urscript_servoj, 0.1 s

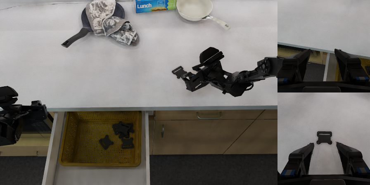R joints 6 50 15 -48 -33 22, 531 -168 49, 66 45 -60, 58 -82 3, 56. L joints 19 25 57 11 -46 -3, 369 388 113, 78 12 -62, 16 -99 0, 59. Camera -15 15 845, 50 1 -87, -1 -100 -2
servoj([0.1038, 0.8646, 0.2588, -0.8459, -0.5731, 0.3820]) # right
rq_move(41) # right
servoj([0.3362, 0.4376, 1.0032, 0.1871, -0.8095, -0.0450]) # left
rq_move(32) # left

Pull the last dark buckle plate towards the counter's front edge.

servoj([0.1000, 0.8813, 0.2614, -0.8417, -0.5706, 0.3817]) # right
rq_move(35) # right
rq_move(30) # left
